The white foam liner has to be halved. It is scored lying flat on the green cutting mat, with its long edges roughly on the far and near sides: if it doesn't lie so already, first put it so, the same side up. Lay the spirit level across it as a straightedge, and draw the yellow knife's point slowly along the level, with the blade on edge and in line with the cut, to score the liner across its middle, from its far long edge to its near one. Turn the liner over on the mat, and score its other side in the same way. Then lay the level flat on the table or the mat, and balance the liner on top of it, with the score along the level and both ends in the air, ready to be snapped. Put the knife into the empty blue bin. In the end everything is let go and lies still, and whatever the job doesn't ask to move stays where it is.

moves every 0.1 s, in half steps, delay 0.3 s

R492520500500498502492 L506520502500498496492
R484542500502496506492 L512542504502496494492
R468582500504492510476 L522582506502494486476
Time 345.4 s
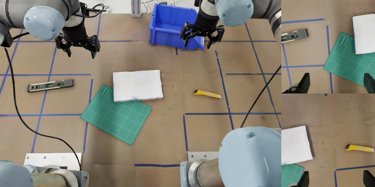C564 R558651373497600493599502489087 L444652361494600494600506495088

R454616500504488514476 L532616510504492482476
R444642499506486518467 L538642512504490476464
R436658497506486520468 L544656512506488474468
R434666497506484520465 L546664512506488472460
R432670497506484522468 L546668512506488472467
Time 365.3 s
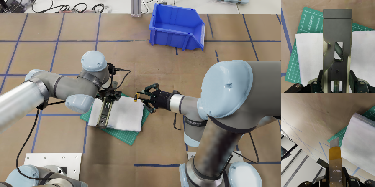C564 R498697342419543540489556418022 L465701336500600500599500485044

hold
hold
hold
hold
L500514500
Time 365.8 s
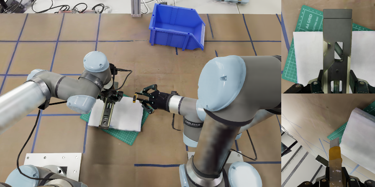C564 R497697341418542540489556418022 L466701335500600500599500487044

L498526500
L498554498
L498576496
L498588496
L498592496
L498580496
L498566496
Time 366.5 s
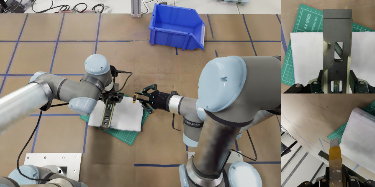C564 R497697341418542540489556418022 L466706335500600500599500486044

L498548498
L498534498
L498522498500500500514
L498514498500500500512
L498508498500500500512
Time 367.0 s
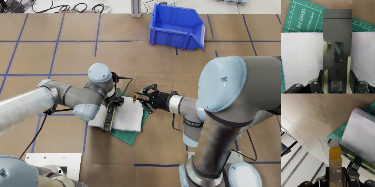C564 R497697341418542540489556418022 L466718335500600500599500486044

L500504498500500500512
L500502498500500500512
hold
hold
hold
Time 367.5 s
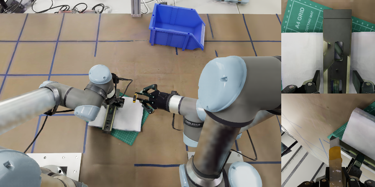C564 R497697341418542540489556418022 L466720335500600500599500486055

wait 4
L500488500
L500476500
L500464498498500480487
L500456496494500460487
R486506502 L498462492493500436470
R474510502 L498472486489500418470
R448518506 L498478484489500406460
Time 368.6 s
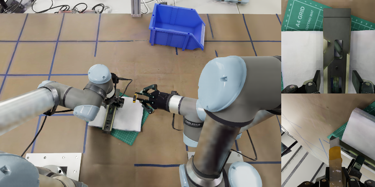C564 R497697341418542540489556418022 L466717335504600499599496486055

R426526509 L498482484489500400466
R410532511 L498494488491500410466
R402536511 L498504492493498422475
R408540509 L498514498496498446483
R418542509 L500522500498498466492
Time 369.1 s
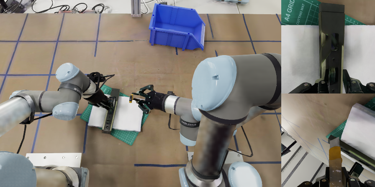C564 R490699342418542540489556418022 L465714332547588491587453488017

R438536507 L500522500498498482500
R454530506 L500520500500498490500
R472520504 L500514500
R484512502 L498510500
R492506502 L498506500
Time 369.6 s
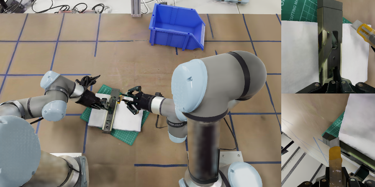C564 R478705343418542540489556418022 L465716331565575491574434490000

R496504502 L498504500
hold
hold
hold
hold
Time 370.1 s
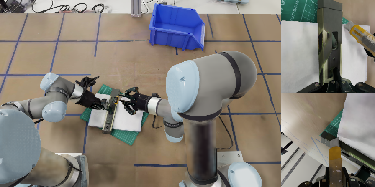C564 R476707344418542540489556418022 L466717331567574491573433490000

hold
R500500498
R498500496
R496500494
R496502494
R494502494
R494504494
R494502494
R494504494
R496504494
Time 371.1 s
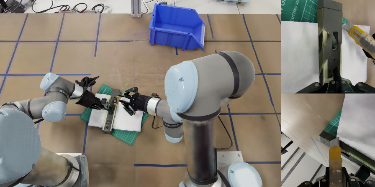C564 R475707343418542540489556418022 L466717332567574491573433490000

R496504494
R496504494
R494504494
R496504494
R496506496
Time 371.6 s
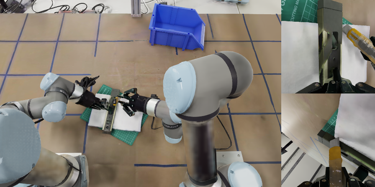C564 R475707342418542540489556418022 L466717332567574491573433490000

R498506496
R498508496
R500508498
R500508498
R500500500
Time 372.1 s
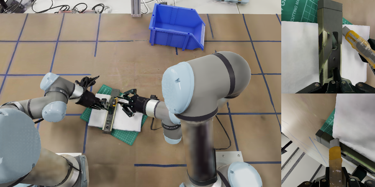C564 R474708342418542540489556418022 L465717332567574491573433490000

hold
hold
R500496500
R500494500
R500494500
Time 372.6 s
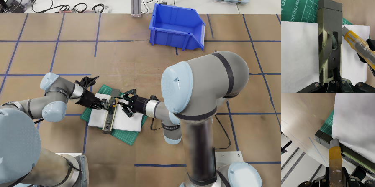C564 R474708342418542540489557418022 L465717332567574491573433490000

R500496500
R500500500
hold
hold
hold
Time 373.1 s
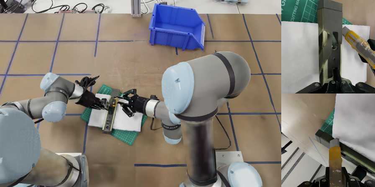C564 R474708342418542540489556418022 L465717332567574491573433490000

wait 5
R500502500
L498502498
hold
L498502498
L498502498
L498502498
L498502498
hold
hold
hold
R500500498
R500500496
R500500494
R500500490
R498500486
R498500480
R496500476
R496502474498500502490
R496502474
R496502474
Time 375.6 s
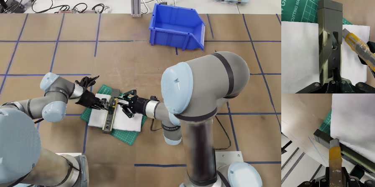C564 R474708340418542540489556418022 L465717332567574491573433490000

R496500472
R496500472
R494500472
R494502472
R494502472
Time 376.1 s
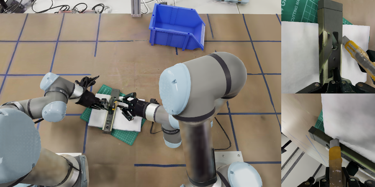C564 R474708337418541540488556418022 L465717332567574491573433490000

R496502472
R496500472498498500490
R496500472
R496500472
R496500472
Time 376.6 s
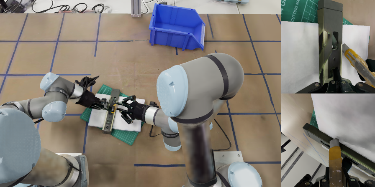C564 R473708333418541540488556418022 L465717332567574491573433490000

R494500472496500500490
R494500472
R494500472
R496500472
R496500472
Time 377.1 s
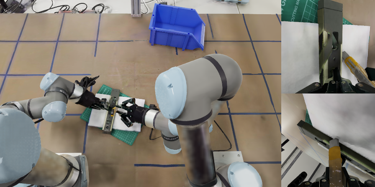C564 R473708330418542539488555417022 L465717332567574491573433490000

R496500472
R496500472
R496500474
R496500472
R496500472
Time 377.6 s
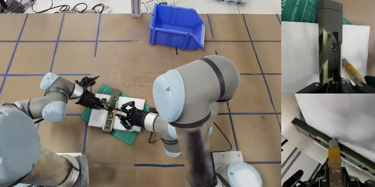C564 R472708325418542539488554417022 L465717332567574491573433490000

R496500472498500500490
R496500472
R496502472
R496502474
R496502474498498500490
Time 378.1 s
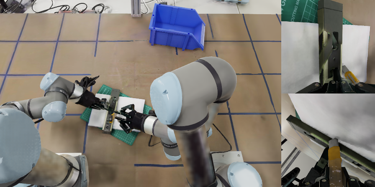C564 R471708322418542539488554417022 L465717332567574491573433490000

R494502472
R494502472
R494502472496500500490
R496500472
R496500472
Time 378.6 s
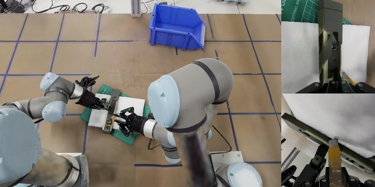C564 R471708319418542539488554416022 L465717332567574491573433490000

R496500472
R496500470
R496500470
R496500472
R496500472
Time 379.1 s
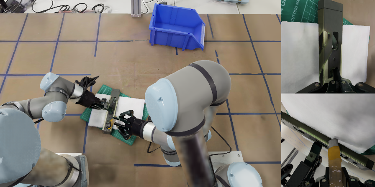C564 R470708315418543538488552416022 L465717332567574491573433490000

R496500472498498502490
R496500472
R496500472
R496502472
R496502472
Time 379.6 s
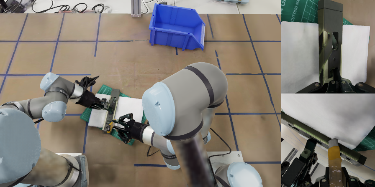C564 R470708311418543538488552415022 L465717332567574491573433490000

R496502474
R496500472498500500490
R496500472
R496500472
R496500472
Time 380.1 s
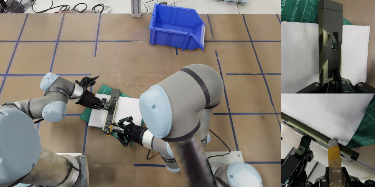C564 R469708307418542537488552415022 L465717332567574491573433490000

R496500472
R496502472498500500490
R496502472
R496500474
R496500474
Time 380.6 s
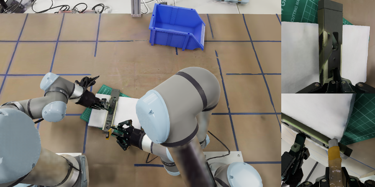C564 R469708304418543537488551415022 L465717332567574491573433490000

R500486478
R506472482
R516446496
R524424506
R520434510
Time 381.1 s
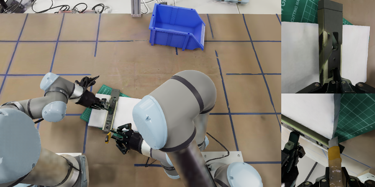C564 R468708300418543537488550414022 L465717332567574491573433490000

R516452508
R510472504
R504486502 L498504498
R500500500 L498504498
R500500500 L498504498
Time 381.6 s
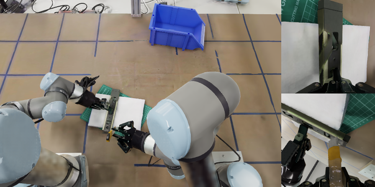C564 R471700301418543537488550414022 L465717332567574491573433490000

hold
hold
hold
hold
hold
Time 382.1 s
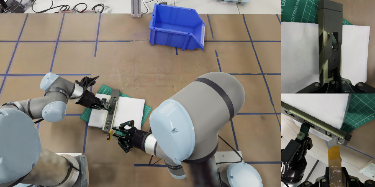C564 R471699301418543537488550414022 L465717332567574491573433490000

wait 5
R514490520 L498498498
R530482542 L498492498
R553476580510488490490 L498482498500502508514
R575472611522476482490 L500474500502502516506
R577482617538458470490 L500476504504502526515
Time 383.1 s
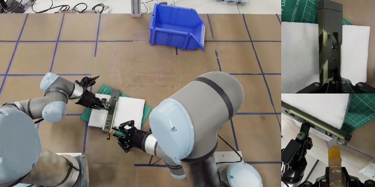C564 R472699301418543537488551415022 L465717332567574491573433490000

R573494611550446462490 L500480508506500536515
R565504601558436457490 L500488510506500542517
R559510593562432453490 L500492512508500546515
R555514589564428451490 L500494512508500548524
R555516587564428451490 L502494512510500550519
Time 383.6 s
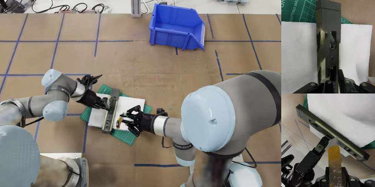C564 R482697318418549529511564424022 L465714331557581491581442489011

R553518584566426449490 L502494512510500550524
R553520584566426449490 L502494514510498550520
R553520584566426449490 L502494514510498550524
R553520584566426449490 L500496514508498550519
R555522587566426447490 L500496512508500550524
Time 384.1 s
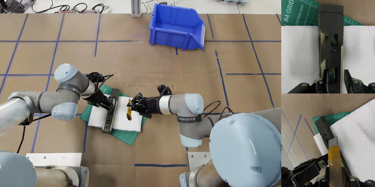C564 R489700330423561519549576456022 L466714332537593494592463487032

R555522587566426447490 L500496512508500550519
R555522587566426447490 L500506510508500542516
R553522588566426447490 L500516508506500532512
R553522588564426447490 L500524506504500522507
R553522588564426447490 L500528506502500512500
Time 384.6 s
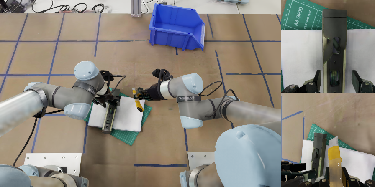C564 R498703344437576516577562512022 L466714334509600498599491486059

R553522588564426447490 L500530504502500506500
R553524588566426447490 L500532504
R545520578558436453490 L500528502
R539516568550444460490 L500526500
R528512546534462472490 L500518500500500500460
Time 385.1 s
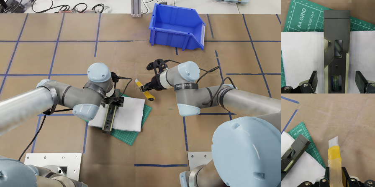C564 R505707356450584522577532555022 L466717335500600500599500486066

R518506530522476482490 L500512500500500500460
R510504516512488490490 L500506500500500500460
R504502508506494494490
R502500504 L500502500500500500460
L500502500500500500460
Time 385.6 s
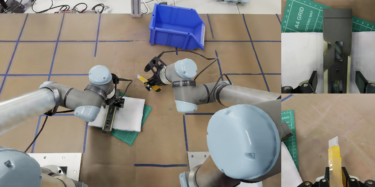C564 R511709365460586530563502578022 L466720335500600500599500486061

L500502500500500500460
L500500500500500500460
hold
hold
hold
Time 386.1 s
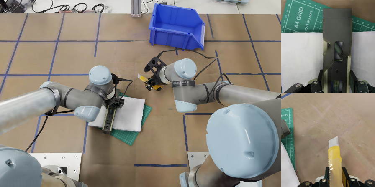C564 R511709366461587531562500579022 L466720335500600500599500486043

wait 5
R500506500 L500482500
R500512500 L500464500
R500524500 L464448508
R500536498 L428438513
R500544498 L382452519
R500548500 L348468523
R500550500 L324486524
R500550500 L312498524
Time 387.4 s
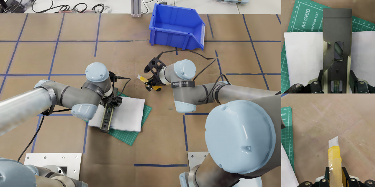C564 R511712366461587531562499579022 L461714336500600500599500486043

R500548498 L310508524
R500546498 L314518524
R500542498 L356542517
R500538498 L396564513
R500532498 L438570507
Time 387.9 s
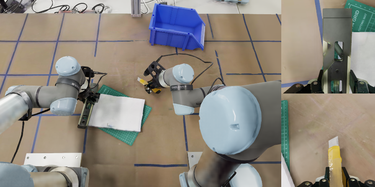C564 R511719366461586531562499579022 L434713340500600500599500486043

R500528498 L466572504
R500524498 L484558502
R500520498 L492544500
R500514500500500500518 L496528500500500500515
R500510500500500500518 L498518500500500500515
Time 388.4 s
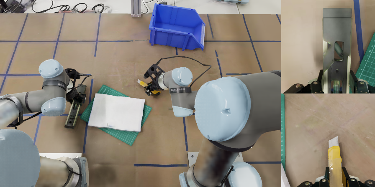C564 R511723366461586531562500579022 L421721341500600500599500486043

R500506498500500500518 L500510500500500500515
R500504498500500500518 L500506500500500500515
R500504498498500500511 L500504500500500500515
hold
hold
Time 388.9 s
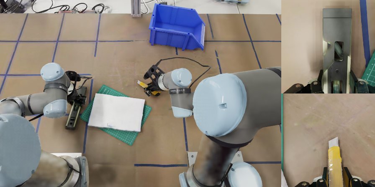C564 R511725366461586531562499579040 L421725341500600500599500486057

hold
hold
hold
hold
hold
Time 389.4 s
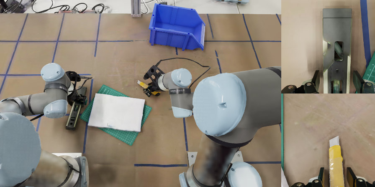C564 R511725366461587531562500579040 L421726341500600500599500486058

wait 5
R500486500 L500480500
R500472500 L500462500
R500446496502498500500 L502428496504514500495
R500424490502496498500 L506404492506530500495
R498420460502490492493 L514414482512554500487
R497424432504482486493 L520432474516574498487
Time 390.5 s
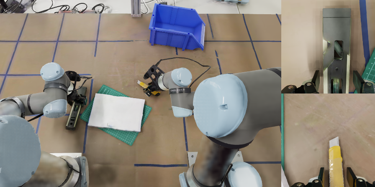C564 R511724366461587531562500579040 L421724341500600500599500486058

R495442400504474480486 L524454468518588498482
R495460376504468476486 L526472462520596498484
R495472362504464472486 L526480460520600498480
R495480354504462470487 L526484460522602496484
R495484350506462470486 L528486460522604496480
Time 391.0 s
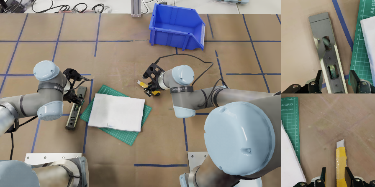C564 R510713358463588529555495583033 L423712338502600506589501454045

R495486350506460470487 L528486460522604496484
R495488350506460470486 L528486460522604496480
R495490350506460470486 L528488460522604498484
R493506360504464472488 L528490460522604498480
R493520370504466472489 L528492460522604498484
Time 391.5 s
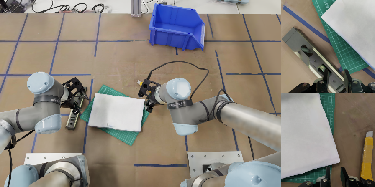C564 R509710336472593525536486592013 L427710332510598514552507415025

R493542400504474478493 L530524464520594496483
R491560424502480484494 L530554466518584496487
R492562454502488490500 L526568476512560498491
R492560472500492494500 L520570484510538498495
R496542484 L514554490506522500500
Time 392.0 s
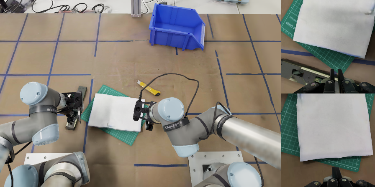C564 R508712317480595524517480596001 L431710326520597517503517401005

R498528492 L508536494502510500500
R500516494 L504520496
R500508496 L502510498
R500504498 L502504500
R500504498
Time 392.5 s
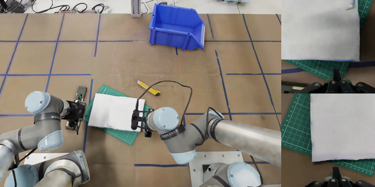C564 R507719314482596523514479597000 L434718324523596517487521403000

hold
hold
hold
hold
hold
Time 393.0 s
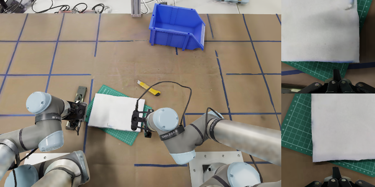C564 R507719314482596523513479597000 L434719324523596517486520403000

hold
R500502500 L500502500
R500504500 L500504500
R500508500 L500510500
R500514500 L500514500
R500516500 L500518498
R500518500 L500520498
R500520500 L500522498
R500520500 L500522498
R498520500 L504522498
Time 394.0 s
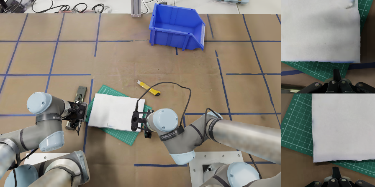C564 R507721313482596523513479597000 L434721324523596517487521403000

R496520500 L506522498
R490518502 L512518496
R486514502 L516514496
R480508502 L520510494
R476504504 L522506494
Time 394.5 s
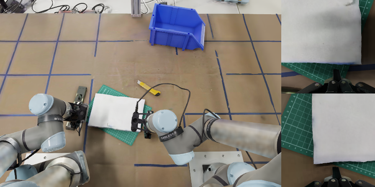C564 R507724313482596523513479597000 L434723324523596517487521403000

R478502504 L522504494
R480500504 L520504496
R486500504 L514502496
R490498504 L510502498
R494498504 L506502498
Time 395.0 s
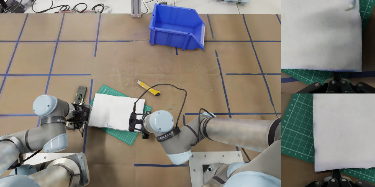C564 R504725314482596523513479597000 L437725323523596517487521403000

R496498502
hold
hold
hold
R498484500490500502500 L502484498490502500500
